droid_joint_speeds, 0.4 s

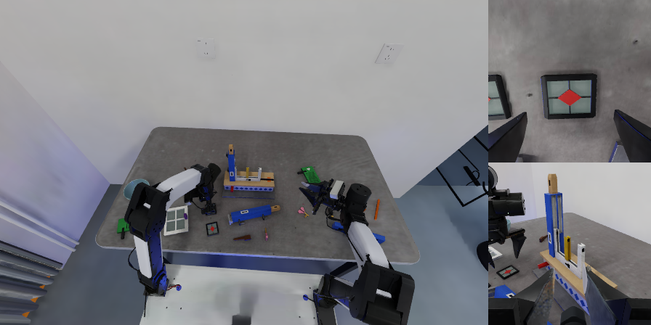R joints -14 70 37 17 -70 -15, 324 -214 242, 54 83 -13, 84 -55 -4, 24. L joints -23 109 78 -57 0 -126, 328 166 51, 0 -1 -100, 97 24 0, 75. Camera -105 -5 890, 64 3 -77, 5 -100 1

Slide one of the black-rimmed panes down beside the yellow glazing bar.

[0.00, 0.00, 0.00, 0.00, 0.00, 0.00, 0.73, 0.00, 0.02, -0.04, 0.06, 0.00, 0.00, 0.14]
